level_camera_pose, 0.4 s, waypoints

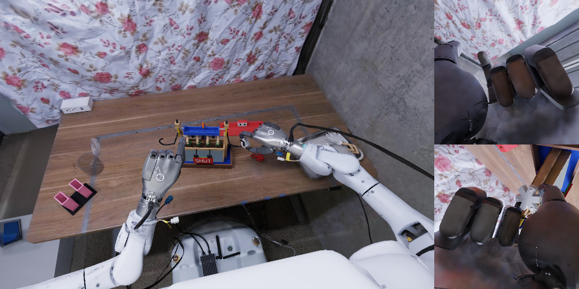R 117 712 496, -49 79 37, 45 59 -67, 32, tips -46 -135 237, -48 -182 242, -20 -140 138, -1 -142 133, 16 -150 128. L -109 540 366, -1 30 95, 1 -95 30, 26, tips -84 144 212, -83 182 217, -43 153 124, -25 150 119, -9 162 112. Camera 878, 0 83 57, 100 0 0
R529678374451579537545559433032t500500500i500500500m500500500r500500500l500500500 L473635341499530595501405530026t500500500i500500500m500500500r500500500l500500500

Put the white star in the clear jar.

R529676374458581540558558443000t500501500i500501500 L473635341499530595500405530028
